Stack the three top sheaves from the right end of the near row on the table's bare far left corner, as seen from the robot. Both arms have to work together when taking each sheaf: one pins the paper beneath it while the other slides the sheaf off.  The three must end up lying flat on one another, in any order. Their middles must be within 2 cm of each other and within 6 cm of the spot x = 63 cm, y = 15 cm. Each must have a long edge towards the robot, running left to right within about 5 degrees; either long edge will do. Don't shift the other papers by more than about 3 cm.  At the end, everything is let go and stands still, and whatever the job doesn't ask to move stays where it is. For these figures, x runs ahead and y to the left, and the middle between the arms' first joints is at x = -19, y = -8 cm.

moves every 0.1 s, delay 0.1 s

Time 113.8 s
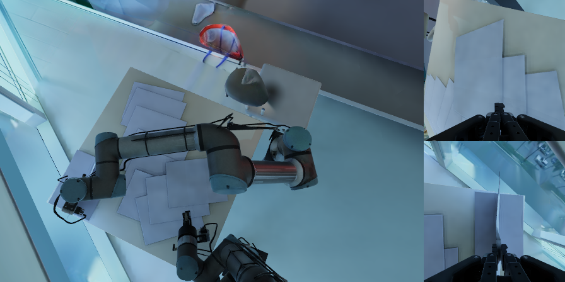C574 R370796283469594513413466535009 L475829262492577564509564424000

R522507493496500491491
R522508493496500491491
R521508493496500492491
R519511494497500492491
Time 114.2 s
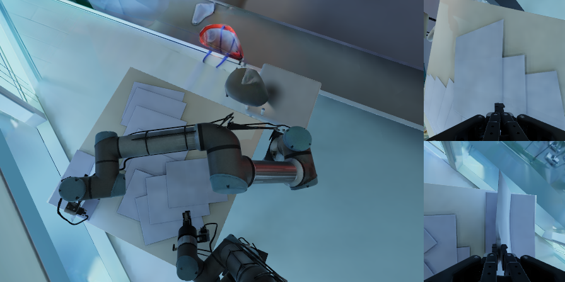C574 R375798281476597510410474536009 L475829262492577564509564424000

R517514495497500493491
R515517496497500493491
R514519496497500494491
R512518497498500495491
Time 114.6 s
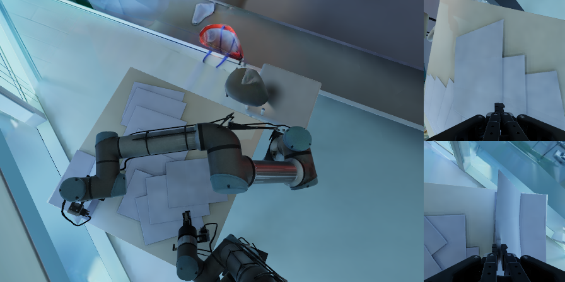C574 R379801280482598507409481536009 L475829262492577564509564424000

R507520499498500496491
R503521500499500497491
R499522502
R497524503
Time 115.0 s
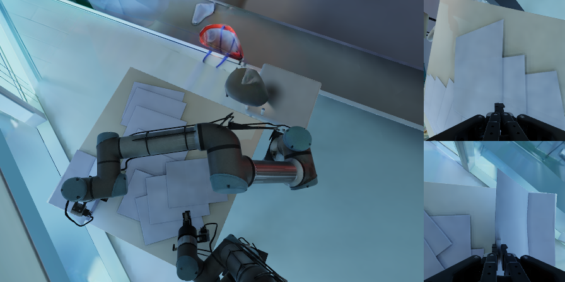C574 R381805279485599506408484536009 L475829262492577564509564424000

R496525503
R495525504
R495525504
R494525504
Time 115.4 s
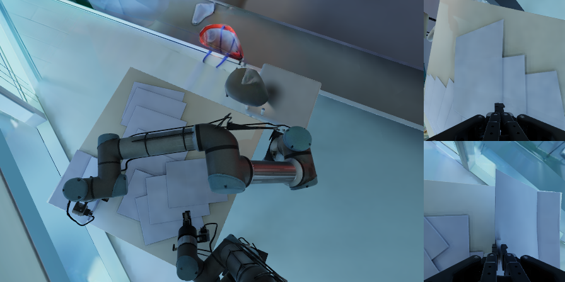C574 R380812280486599506408485536009 L475829262492577564509564424000

R494525504
R494525504
R494525504
R494525504
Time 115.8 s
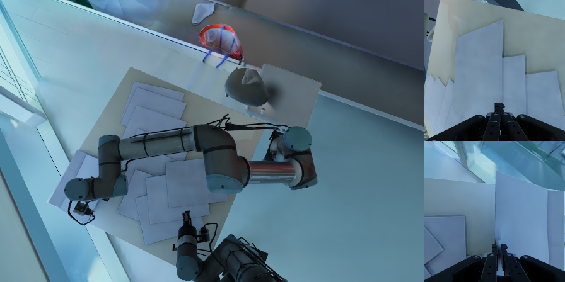C574 R379817280486599506408485536009 L475829262492577564509564424000

R494525504
R494525504
R494525504
R493525505
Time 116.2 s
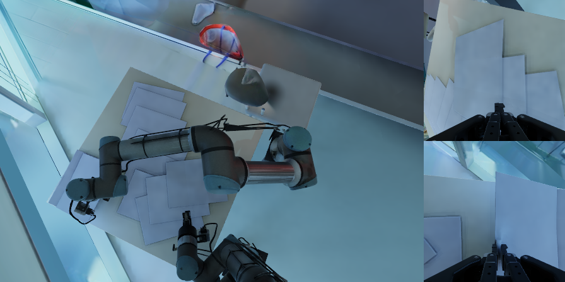C574 R377822281486599506408485536009 L475829262492577564509564424000

R493524505
R493523504500500501491
R493520504
R494518504
